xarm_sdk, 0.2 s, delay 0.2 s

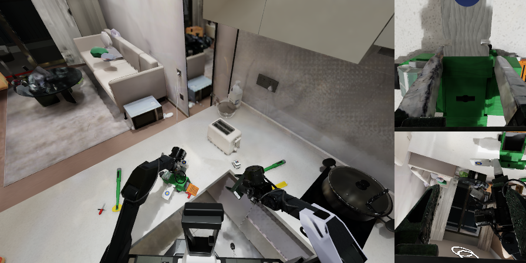R 328 -141 246, 59 45 -67, -73 65 -21, 65. L 465 135 93, 39 -9 -92, -36 -93 -6, 54. Camera -50 2 966, 70 3 -72, 4 -100 0
right.set_servo_cartesian([328.2, -141.3, 245.6, -162.9, 45.3, -119.0])
right.set_gripper_position(551)
left.set_servo_cartesian([465.3, 134.9, 92.9, -176.0, -23.2, -22.7])
left.set_gripper_position(452)

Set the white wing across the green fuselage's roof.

right.set_servo_cartesian([328.3, -141.2, 245.6, -162.9, 45.3, -119.1])
right.set_gripper_position(550)
left.set_servo_cartesian([468.3, 131.2, 89.8, -176.3, -23.9, -24.5])
left.set_gripper_position(342)
